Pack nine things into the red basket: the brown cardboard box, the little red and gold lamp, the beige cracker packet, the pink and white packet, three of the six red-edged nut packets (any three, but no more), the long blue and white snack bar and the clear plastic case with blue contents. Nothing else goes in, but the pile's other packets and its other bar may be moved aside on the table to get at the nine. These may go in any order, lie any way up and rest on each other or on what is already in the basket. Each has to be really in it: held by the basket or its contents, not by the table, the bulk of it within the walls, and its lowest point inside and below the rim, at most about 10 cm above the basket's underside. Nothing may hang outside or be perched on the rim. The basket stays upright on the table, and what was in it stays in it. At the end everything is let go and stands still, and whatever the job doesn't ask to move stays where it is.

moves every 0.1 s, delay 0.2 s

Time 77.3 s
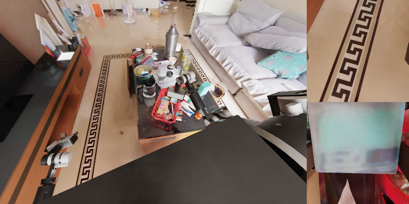C555 R550696393506598517595500467059e595651320 L340709319471569566592499540075e389660189 E477554

R500501500500500500514
R500501500500500500506
hold
hold
hold
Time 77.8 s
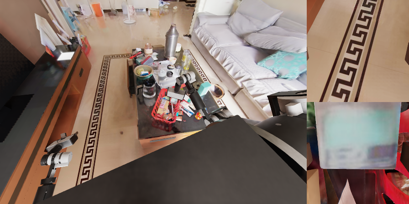C555 R550696393506598517595500467065e595651320 L340709319471569566592499540075e389660189 E477554

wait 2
R500488498
R499477496
R508465495498500501510
R517455492496500502510
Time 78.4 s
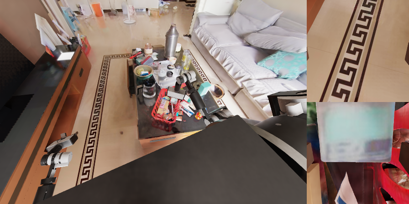C555 R550692392506598516595499467064e596651321 L340709319471569566592499540075e389660189 E477554

R536466487497500502500
R553481481497500502500
R559492478497500501500
R560497478497500501500
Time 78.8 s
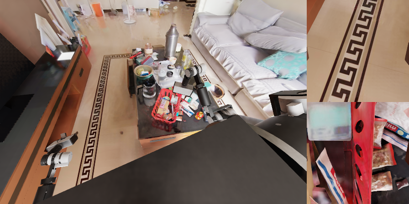C555 R562677387504599511595500467074e602649323 L340709319471569566592499540075e389660189 E477554

R561501476497500501500
R562503476498500501500
R556508477497500501500
R552512479496500500500
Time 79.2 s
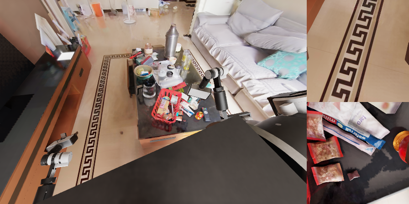C555 R588676376501600507595501468074e622651314 L340709319471569566592499540075e389660189 E477554

R535514486496500500500
R517515493497500501500
R507508497
R502502499
